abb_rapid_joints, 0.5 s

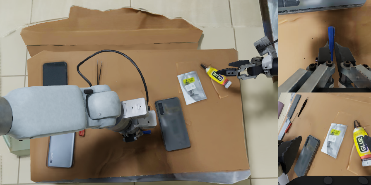R joints 3 26 -59 66 87 -29 -53, 529 -287 104, 29 79 -54, 44 -61 -66, 92. L joints -42 -73 108 -98 -78 24 14, 392 -29 33, -2 -32 -95, -100 4 0, 9. Camera 118 16 1211, 32 -4 -95, -14 -99 0
T_ROB_R: MoveAbsJ [2.6,25.5,-59.2,65.6,86.7,-29.2,-53.2], vmax, fine, tool0;
T_ROB_R: g_MoveTo 91.8;
T_ROB_L: MoveAbsJ [-42.3,-73.0,107.7,-97.7,-78.0,23.9,13.7], vmax, fine, tool0;
T_ROB_L: g_MoveTo 8.7;

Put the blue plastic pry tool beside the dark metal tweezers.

T_ROB_R: g_MoveTo 92.1;
T_ROB_L: MoveAbsJ [-41.6,-69.8,104.4,-96.7,-89.7,29.4,5.2], vmax, fine, tool0;
T_ROB_L: g_MoveTo 1.7;
